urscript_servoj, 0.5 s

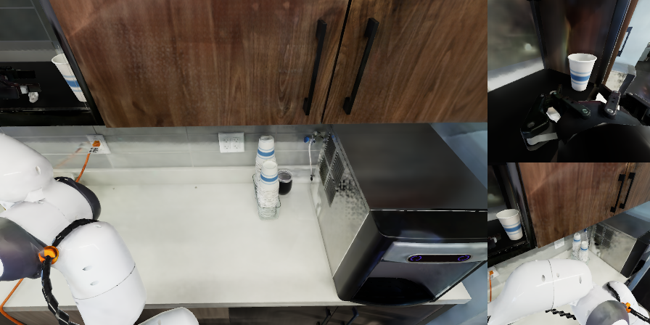R joints 26 32 55 -56 -109 53 -96, 537 305 727, 55 -80 -24, -83 -56 0, 89. Camera -125 -215 1043, 72 -2 -69, -3 -100 -1
servoj([0.4559, 0.5553, 0.9594, -0.9818, -1.9044, 0.9222, -1.6834])
rq_move(0)

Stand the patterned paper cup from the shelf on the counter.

servoj([0.4885, 0.5645, 0.9435, -0.9323, -1.9154, 0.9016, -1.7133])
